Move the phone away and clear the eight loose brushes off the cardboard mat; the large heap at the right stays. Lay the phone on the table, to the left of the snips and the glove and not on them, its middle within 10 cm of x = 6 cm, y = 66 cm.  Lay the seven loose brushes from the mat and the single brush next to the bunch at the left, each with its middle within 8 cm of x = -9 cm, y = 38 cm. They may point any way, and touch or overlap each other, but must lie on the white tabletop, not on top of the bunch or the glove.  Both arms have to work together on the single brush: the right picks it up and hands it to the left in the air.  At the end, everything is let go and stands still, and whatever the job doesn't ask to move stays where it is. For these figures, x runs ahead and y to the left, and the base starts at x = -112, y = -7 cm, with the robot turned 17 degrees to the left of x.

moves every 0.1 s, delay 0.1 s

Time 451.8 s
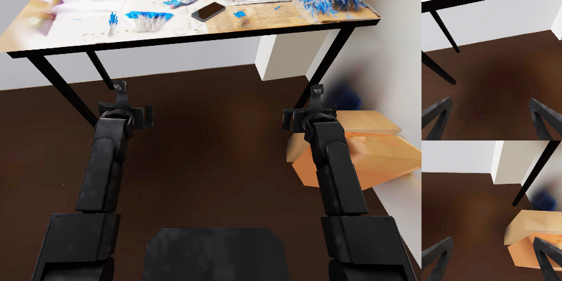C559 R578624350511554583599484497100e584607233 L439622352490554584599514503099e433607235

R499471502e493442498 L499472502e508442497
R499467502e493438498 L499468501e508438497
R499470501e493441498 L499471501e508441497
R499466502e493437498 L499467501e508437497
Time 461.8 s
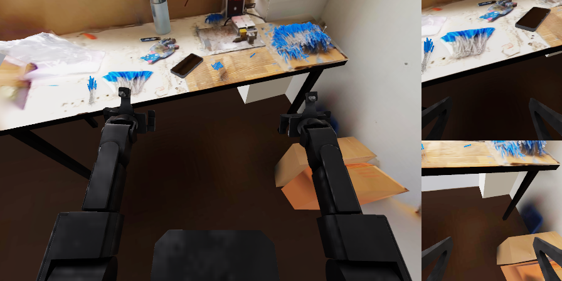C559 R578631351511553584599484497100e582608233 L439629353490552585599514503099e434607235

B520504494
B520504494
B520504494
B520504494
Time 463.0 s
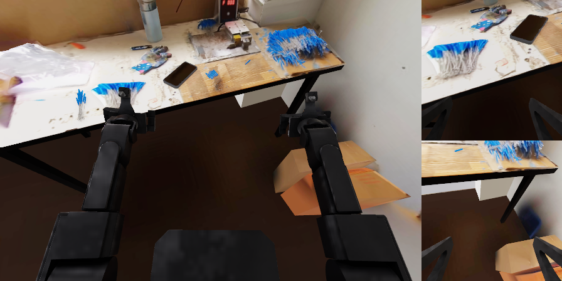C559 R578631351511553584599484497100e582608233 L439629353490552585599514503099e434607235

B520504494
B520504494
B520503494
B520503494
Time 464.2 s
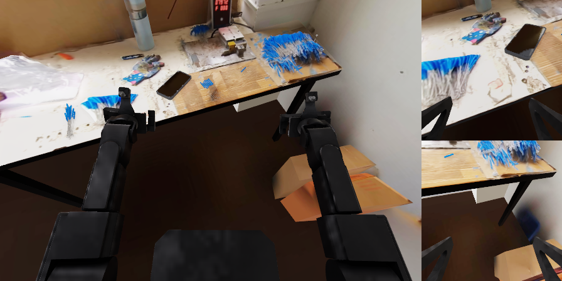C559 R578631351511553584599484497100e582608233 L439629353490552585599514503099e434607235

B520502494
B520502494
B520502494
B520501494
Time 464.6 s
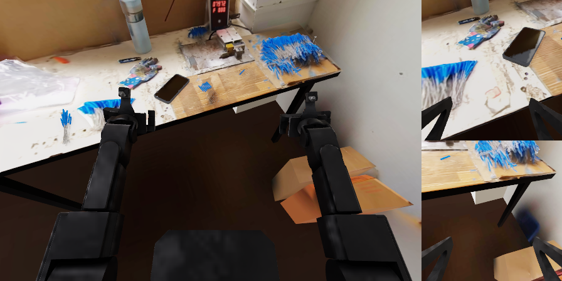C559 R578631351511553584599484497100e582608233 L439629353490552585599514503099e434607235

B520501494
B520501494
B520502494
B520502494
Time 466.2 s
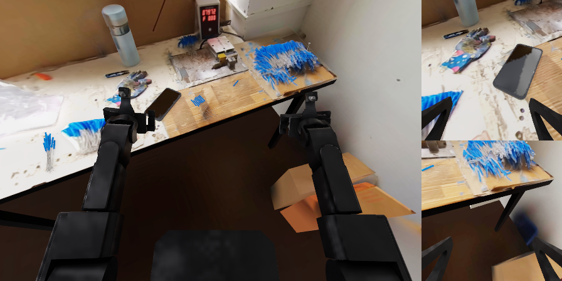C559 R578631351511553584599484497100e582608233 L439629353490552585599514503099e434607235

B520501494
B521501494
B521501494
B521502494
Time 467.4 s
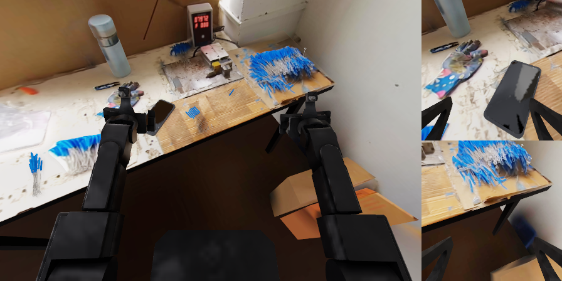C559 R578631351511553584599484497100e582608233 L439629353490552585599514503099e434607235

B521501494
B521502494
B521502494
B521502494
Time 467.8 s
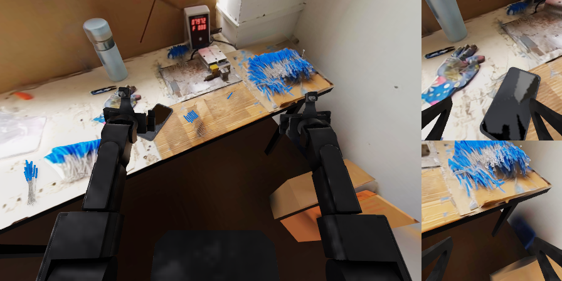C559 R578631351511553584599484497100e582608233 L439629353490552585599514503099e434607235

B520502494
B520502494
B520502494
B520502494
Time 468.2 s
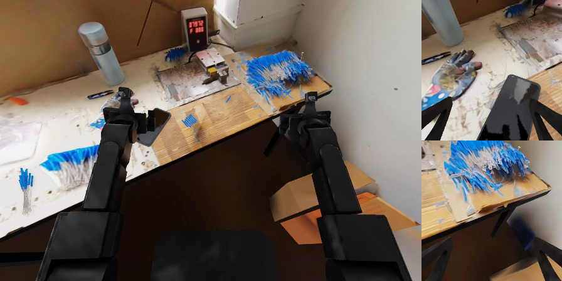C559 R578631351511553584599484497100e582608233 L439629353490552585599514503099e434607235

B520502494
B520501494
B520501494
B520501494
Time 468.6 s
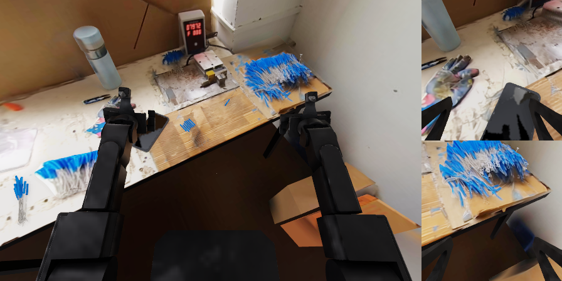C559 R578631351511553584599484497100e582608233 L439629353490552585599514503099e434607235

B521502494
B521502494
B521502494
B521502494
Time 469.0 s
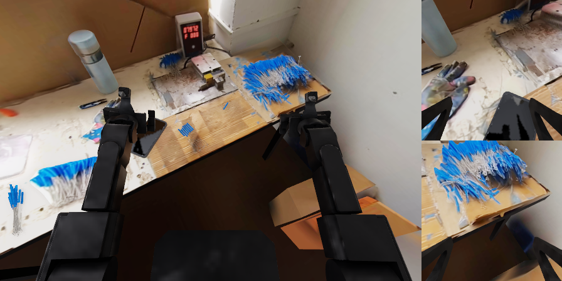C559 R578631351511553584599484497100e582608233 L439629353490552585599514503099e434607235

B520502494
B520502494
B520502494
B520502494
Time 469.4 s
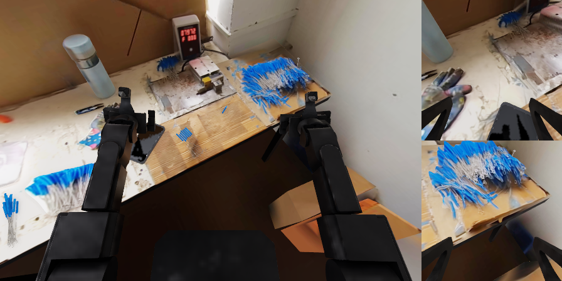C559 R578631351511553584599484497100e582608233 L439629353490552585599514503099e434607235

B520502494
B520502494
B520502494
B521502494
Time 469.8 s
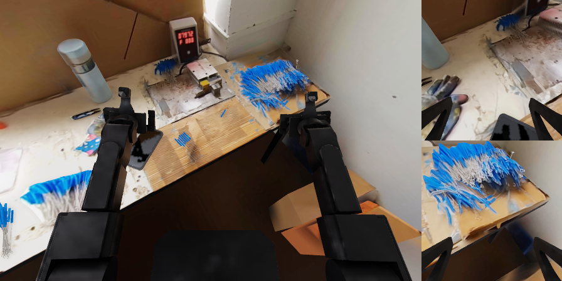C559 R578631351511553584599484497100e582608233 L439629353490552585599514503099e434607235

B521501494
B521501494
B520502494
B520502494
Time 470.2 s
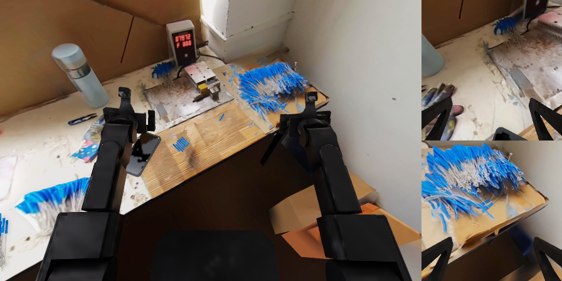C559 R578631351511553584599484497100e582608233 L439629353490552585599514503099e434607235

B520502494
B520502494
B521502494
B516501496
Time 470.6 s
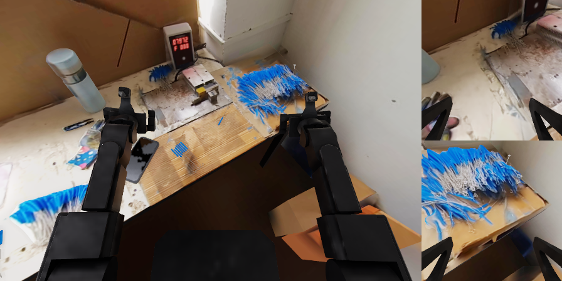C559 R578631351511553584599484497100e582608233 L439629353490552585599514503099e434607234

B511500498
B506500499
hold
hold
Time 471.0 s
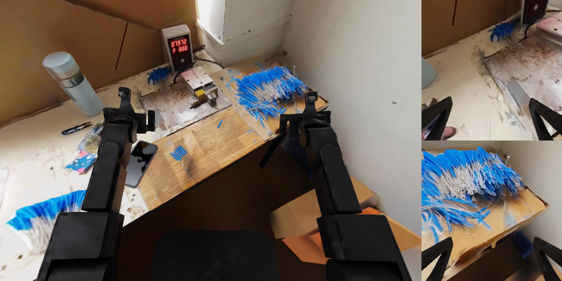C559 R578631351511553584599484497100e582608233 L439629353490552585599514503099e434607234

hold
L500501493499501500500
L500503485498501500500
L500507473492504500500
L500511466486506499500
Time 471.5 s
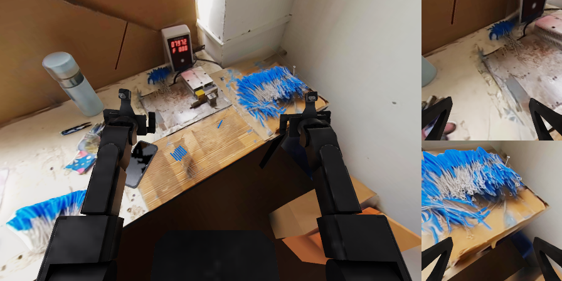C559 R578631351511553584599484497100e582608233 L441631347494558581599512499099e433607231

L494506466486507501500
L494503468486508500500
L494504467485508500500
L494505468485508501500
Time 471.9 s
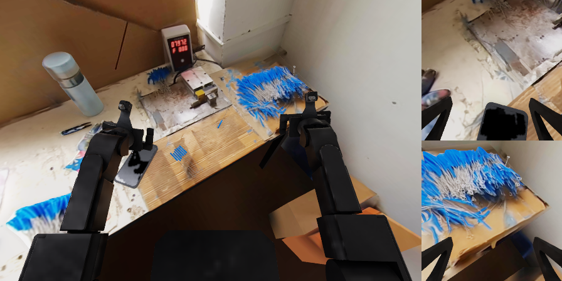C559 R578631351511553584599484497100e582608233 L441635333504576565598509485099e426605225

L495506468486508501500
L496507467485508500500
L497510469486507500500
L496509477490506501500
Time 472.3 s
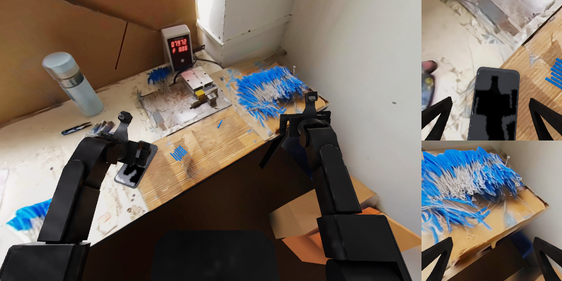C559 R578631351511553584599484497100e582608233 L441639320511588547596503472099e420603221

L498509481491505500500
L496507486493503501500
L498510491496502501500
L500512494
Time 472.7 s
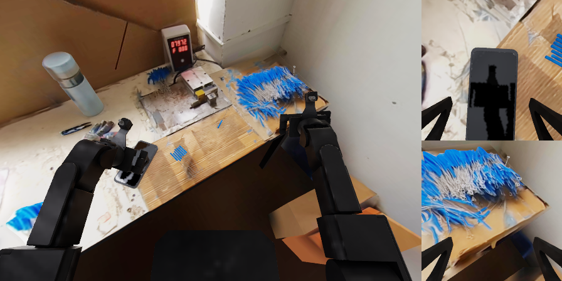C559 R578631351511553584599484497100e582608233 L441641316513591540595501468099e418602220

L499515493497501501500
L499514493497500501500
L499513494497500501500
L500513494497501500500
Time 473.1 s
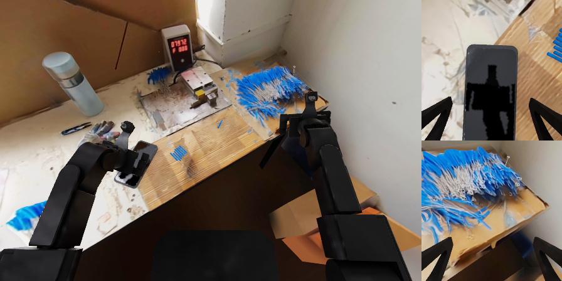C559 R578631351511553584599484497100e582608233 L441645315513591538594500467099e418602220

L500514494497501500500
L500512494
L499508495
L499506495
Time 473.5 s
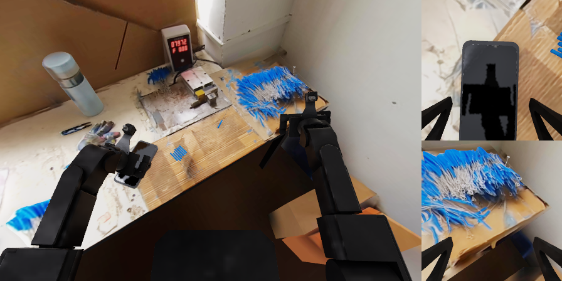C559 R578631351511553584599484497100e582608233 L441647315513592538594500467099e418602220

L499505495
L499505495
L499505496
L500505496
L499505496
L499505496
L499505496
L499505496
L499505496
L500504496
L500502498
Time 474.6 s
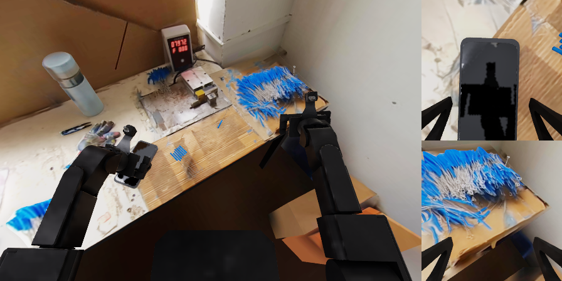C559 R578631351511553584599484497100e582608233 L441648314513592536594499467099e418602219

hold
hold
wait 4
L498501502
L497503503500502500500
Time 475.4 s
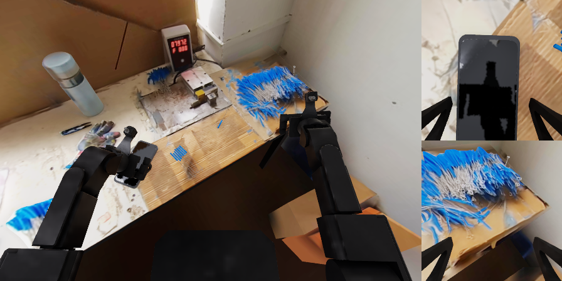C559 R578631351511553584599484497100e582608233 L441649314514592536594499467099e418601219

L496503503
L495503502
L496503503
L497505502
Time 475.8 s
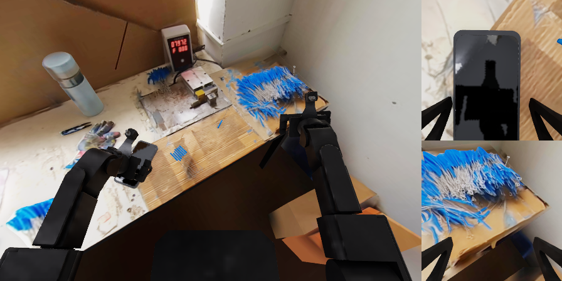C559 R578631351511553584599484497100e582608233 L441651313514592536594499465099e417601219

L500500500
L500500500500500500500
hold
L500499500
hold
L497495498
L493491496499500500500
L493490499
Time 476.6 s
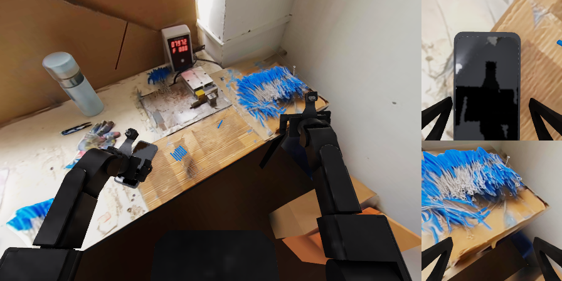C559 R578631351511553584599484497100e582608233 L441651313515593535593498464099e417601219

L495491501
L497493501
L497493501
L497494501
L497494501
L497493501
L497494501
L497493502
L497493502
L497493502
L497493502
L497493502
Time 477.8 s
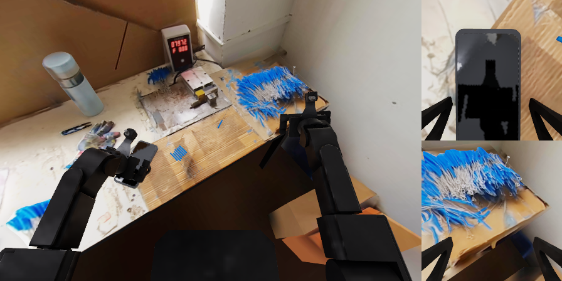C559 R578631351511553584599484497100e582608233 L440650313514593535593499464099e416601219

L498495501
L499497500
hold
hold
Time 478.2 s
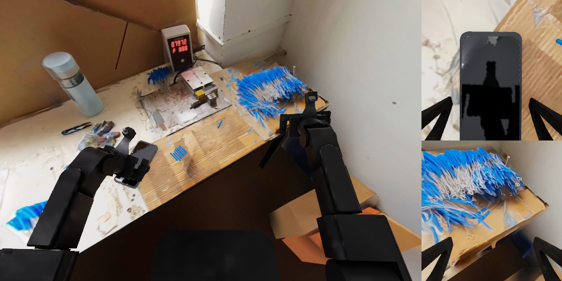C559 R578631351511553584599484497100e582608233 L440649313514592536593499464099e416601219

L500500502
L501501504
L501503506
L502504506499499501500
L502507504
L503508504
L504509501
L504510500
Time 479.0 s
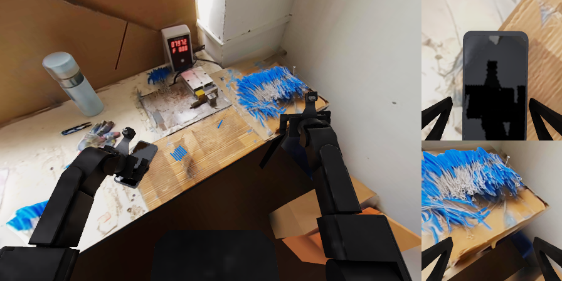C559 R578631351511553584599484497100e582608233 L438651314513593535594500465099e416601220

L505510501
L500500500500500500500
L500500500
hold
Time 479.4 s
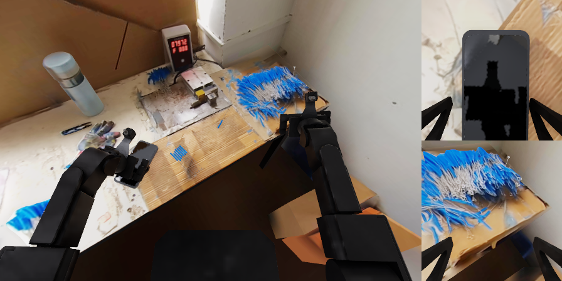C559 R578631351511553584599484497100e582608233 L439651314513592536593501464099e416601220

L502501502
L502501501500500500473
L503502501500500500473
L503501501500500500486
L502501501500500500492
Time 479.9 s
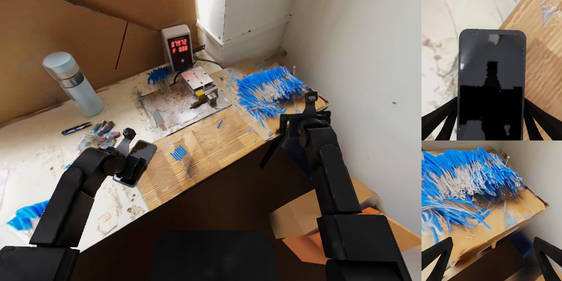C559 R578631351511553584599484497100e582608233 L439651314513592536593501464080e416601220

L502495501500500500492
L502489502500500500492
L502479503
L503471504
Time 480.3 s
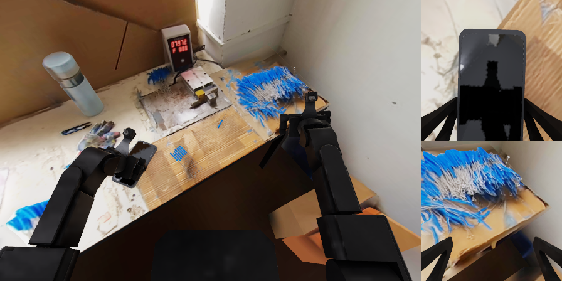C559 R578631351511553584599484497100e582608233 L439649313513593533593500464080e416601220

L500477506503500500490
L499488506503500500490
L500496503
L500496503
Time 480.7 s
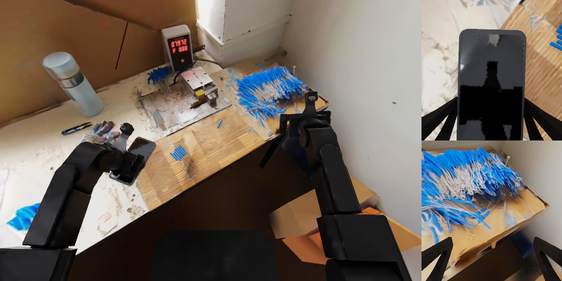C559 R578631351511553584599484497100e582608233 L439644313513593535593501464080e415600220

L500496503
L500496503
L500496503
L500495504
L500495504
L500496502
L500497502
L500496502
L500497502
L500496503
L500496503
L500497502
L500497502
L500497502
L500497502
L500497502
L500497502
L500497501
L500498501
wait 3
L498491500
L497484500
L482481502501498500490
L470483502501497500490
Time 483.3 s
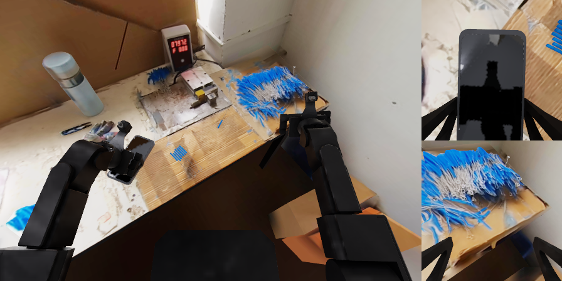C559 R578631351511553584599484497100e582608233 L438640314515592535594499465080e413599219

L463486501501496502490
L464492500500494501490e479485496
L465498499499492500490e481486496
L460503497498492502490
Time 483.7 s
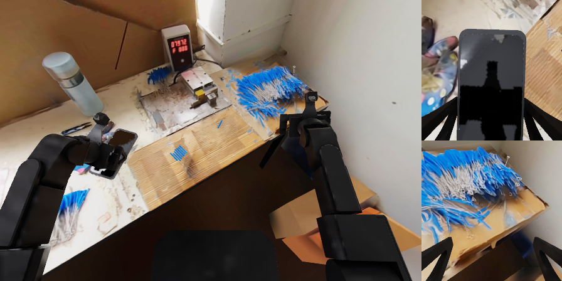C559 R578631351511553584599484497100e582608233 L424634316511591539596501472080e407595219

L472506496498494501490
L473506496498494500490
L468505497498492499490
L457505496498490501490
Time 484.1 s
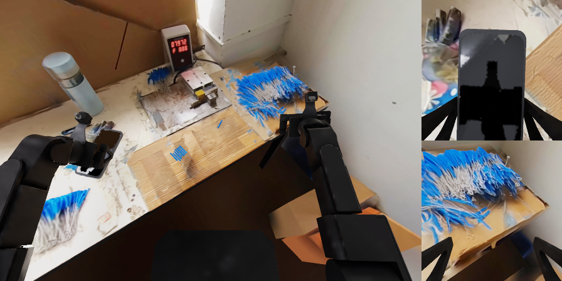C559 R578631351511553584599484497100e582608233 L413634315508592539598500481080e403592218

L469505496498493501490e488489498
L472505495498494500490e488489499
L466505496498493500490
L461507495497491500490
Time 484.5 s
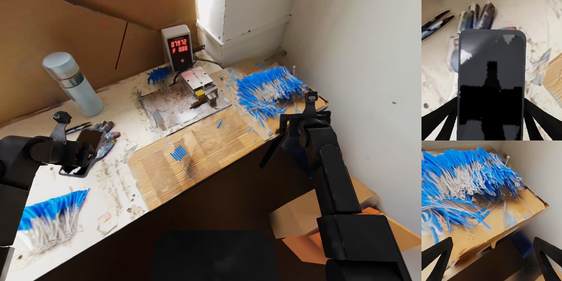C559 R578631351511553584599484497100e582608233 L401634315504591540600500490080e399589217

L470505496497493500490
L471503497498493500490
L466504498499492500490
L457503498499490500490
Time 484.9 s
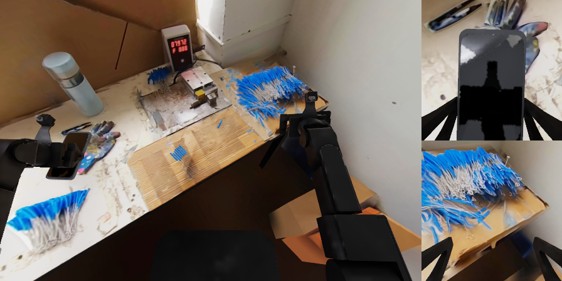C559 R578631351511553584599484497100e582608233 L389636314501592539600500500080e396587217

L469501499499493500490
L471500500499494500490
L467501500499493499490
L457500499499490500490
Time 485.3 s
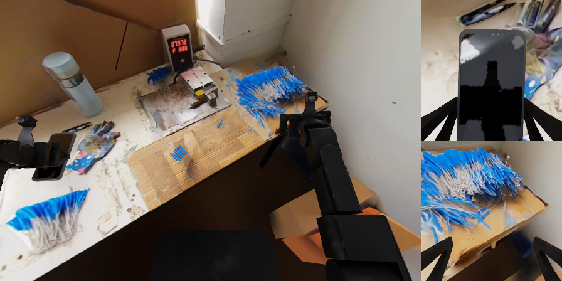C559 R578631351511553584599484497100e582608233 L377637314498593538600499509080e394584218

L468500499499493500490
L473507499499497500490
L469513499
L463515497498497500490
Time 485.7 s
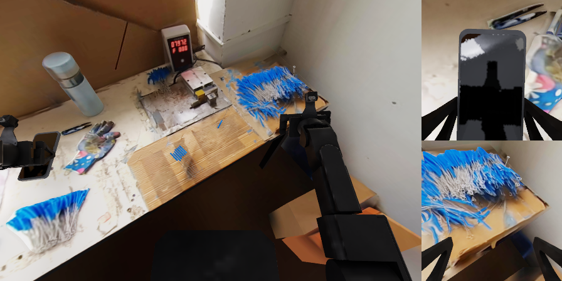C559 R578631351511553584599484497100e582608233 L366638314495592539599499514080e391581221

L472511496497496500490
L485516496497498499490
L493521497
L492520496
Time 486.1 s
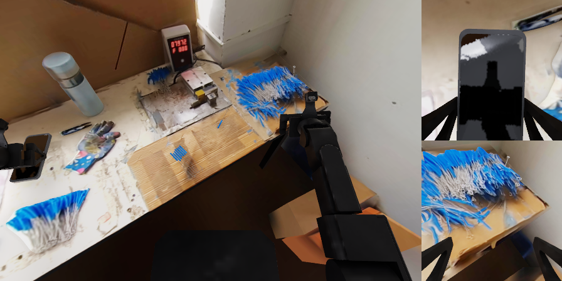C559 R578631351511553584599484497100e582608233 L358642315495592539599499516080e389579225

L493517496
L494514498
L495511498
L497508497
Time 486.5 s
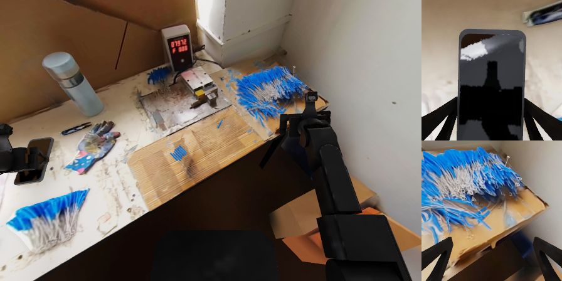C559 R578631351511553584599484497100e582608233 L356647314495592539599498516080e389579228

L498508497
L499508499
L499510499
L500510499
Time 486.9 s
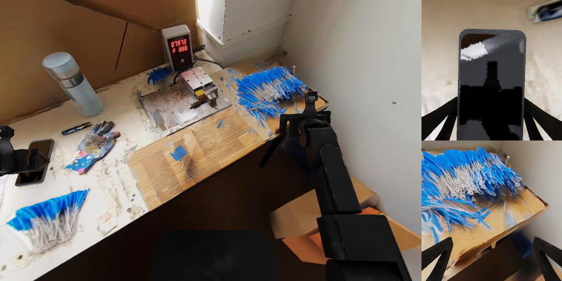C559 R578631351511553584599484497100e582608233 L355649314494592539599499517080e389579229

L501508498498500500520
L502506498498500500520
L503505499499500499515
L503505498
